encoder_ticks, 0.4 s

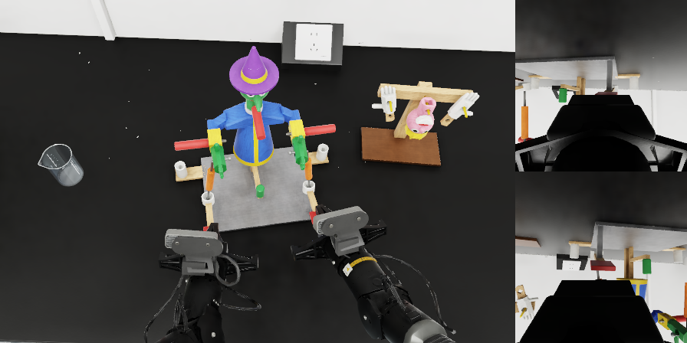R joints 22 106 -48 9 -27 -6, 452 -137 98, 87 22 -43, -26 97 -3, 0. L joints -44 115 -57 -65 -40 36, 428 57 82, 91 -7 -41, 6 100 -3, 0. Camera 135 -4 824, 49 -2 -87, -3 -100 1
2303,3252,1503,2146,1743,1979,0,1542,3359,1398,1312,1592,2455,0

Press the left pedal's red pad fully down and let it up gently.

2303,3252,1503,2146,1743,1979,0,1544,3393,1414,1347,1568,2415,0
